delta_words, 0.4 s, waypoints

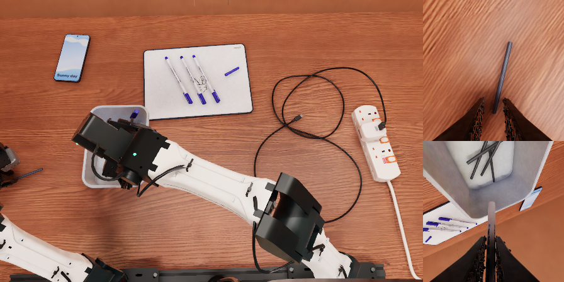R -186 737 308, -24 75 62, -92 -38 10, 8. L -506 887 240, 35 91 24, 56 1 -83, 19. Camera 905, 0 93 35, 100 0 0

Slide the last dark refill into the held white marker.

R right 0 close 7 L right 5 down 6 near 2 tipnear 1 tipright 1 close 2
